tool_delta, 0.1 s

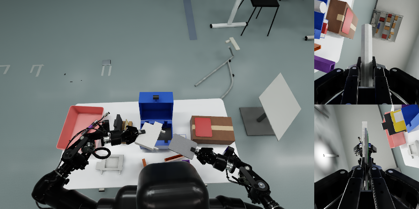R 170 882 232, -91 -2 42, -14 95 -27, 6. L -83 859 314, 95 22 24, 15 -95 27, 19. Camera 1157, -1 87 49, 100 1 0

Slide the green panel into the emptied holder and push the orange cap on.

R485495526500488500494 L500500500500500500481
